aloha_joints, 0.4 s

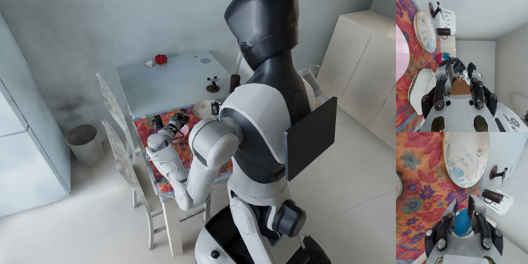R joints -46 -31 24 -126 -76 7 84, 397 -255 122, 60 -21 -77, 66 -41 62, 23. L joints 76 -81 -80 -86 -16 -1 -60, 440 20 207, 37 -93 5, 3 7 100, 30. Camera -378 630 1054, 55 -47 -69, -65 -76 0
[1.323, -1.410, -1.391, -1.501, -0.280, -0.013, -1.040, 0.25, -0.808, -0.547, 0.415, -2.207, -1.322, 0.118, 1.463, 0.19]

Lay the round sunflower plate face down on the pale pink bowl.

[1.323, -1.410, -1.391, -1.501, -0.280, -0.012, -1.040, 0.25, -0.817, -0.636, 0.305, -2.136, -1.496, 0.069, 1.436, 0.18]
